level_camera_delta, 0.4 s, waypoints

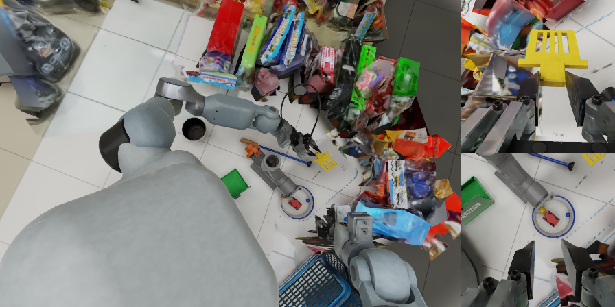R 279 758 -74, 0 97 26, 100 0 1, 27. L 370 1002 167, 80 49 -35, -60 63 -48, 24. Camera 1191, 0 99 16, 100 0 0

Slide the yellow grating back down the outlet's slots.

R500500500500500500501 L499494430532541496476
